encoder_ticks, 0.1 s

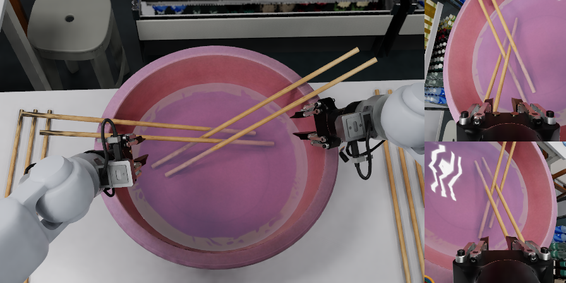R joints 26 47 -64 70 18 -3 -46, 688 -148 174, 43 43 -79, 84 15 53, 31. L joints -24 -39 68 -88 -24 23 26, 665 155 161, 58 -32 -75, -80 -8 -59, 32. Camera 167 54 1150, 45 -3 -89, -7 -100 0
2338,2581,1315,2843,2255,2012,1529,31,1772,1602,2823,1049,1779,2307,2348,32

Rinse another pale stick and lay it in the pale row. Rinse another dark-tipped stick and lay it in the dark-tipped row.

2347,2667,1291,2750,2200,2129,1506,32,1764,1539,2856,1093,1846,2252,2365,32
